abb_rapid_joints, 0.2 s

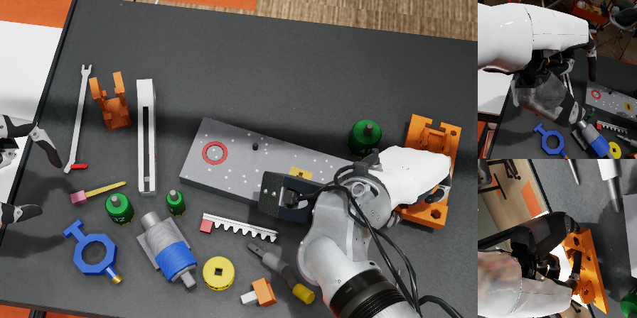R joints -52 -19 55 36 -70 57 52, 377 -205 47, -8 -38 -92, 95 -30 4, 28, tips 11 81 183, 0 125 182, -11 82 116, -28 85 117, -46 87 119. L joints -11 50 28 8 -9 -20 -68, 279 189 216, -2 -76 -65, -95 22 -23, 41, tips 6 -72 186, -4 -132 182, -16 -84 118, -33 -83 117, -51 -87 118. Camera 93 -33 765, 40 6 -91, 14 -99 0
T_ROB_R: MoveAbsJ [-51.7,-18.9,54.7,36.3,-69.8,56.7,52.3], vmax, fine, tool0;
T_ROB_R: g_MoveTo 27.6;
T_ROB_R: Set_thumb [10.7,81.2,183.3];
T_ROB_R: Set_index [-0.3,124.8,182.2];
T_ROB_R: Set_middle [-10.7,82.2,116.2];
T_ROB_R: Set_ring [-28.0,84.6,116.9];
T_ROB_R: Set_little [-46.0,86.9,118.8];
T_ROB_L: MoveAbsJ [-10.9,50.1,27.5,8.2,-8.9,-19.9,-67.9], vmax, fine, tool0;
T_ROB_L: g_MoveTo 40.8;
T_ROB_L: Set_thumb [6.2,-72.0,186.1];
T_ROB_L: Set_index [-4.0,-131.7,181.7];
T_ROB_L: Set_middle [-15.6,-83.6,117.9];
T_ROB_L: Set_ring [-33.0,-83.1,116.6];
T_ROB_L: Set_little [-50.8,-86.7,117.7];

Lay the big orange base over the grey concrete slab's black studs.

T_ROB_R: MoveAbsJ [-52.0,-18.5,54.4,37.0,-69.6,56.6,51.8], vmax, fine, tool0;
T_ROB_R: g_MoveTo 0.0;
T_ROB_L: g_MoveTo 38.9;
T_ROB_L: Set_thumb [6.2,-71.7,186.1];
T_ROB_L: Set_index [-4.0,-131.8,181.7];
